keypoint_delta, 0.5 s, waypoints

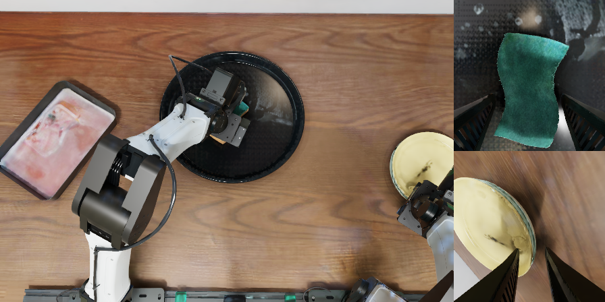R 422 845 170, 25 91 34, -52 42 -74, 36. L -13 863 370, 17 93 32, 89 0 -46, 89. Camera 885, 0 94 33, 100 0 0

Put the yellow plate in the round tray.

R501499501503499503498503496 L503503503504500500495500502
